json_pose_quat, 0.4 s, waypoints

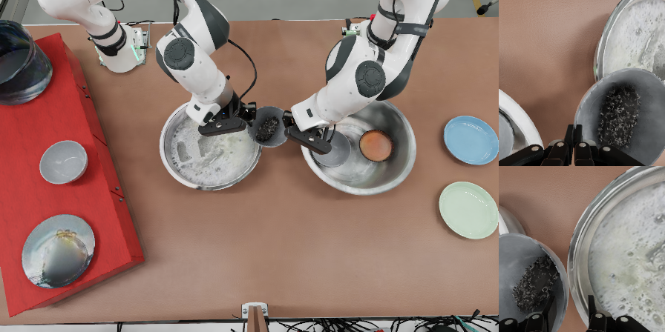R 431 -13 232, -2 35 -94, 0 -94 -35, 36. L 462 129 228, -13 -32 -94, -34 -88 34, 5. Camera 850 1 1046, -33 0 -95, 2 100 -1
{"right": {"position": [0.431, -0.013, 0.232], "rotation": [0.177, -0.984, -0.002, 0.011], "gripper": 0.036}, "left": {"position": [0.462, 0.129, 0.228], "rotation": [0.172, 0.968, -0.181, -0.034], "gripper": 0.005}}

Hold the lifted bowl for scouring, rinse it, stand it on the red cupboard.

{"right": {"position": [0.438, -0.002, 0.225], "rotation": [0.181, -0.983, -0.005, 0.010]}, "left": {"rotation": [0.171, 0.968, -0.182, -0.034], "gripper": 0.000}}
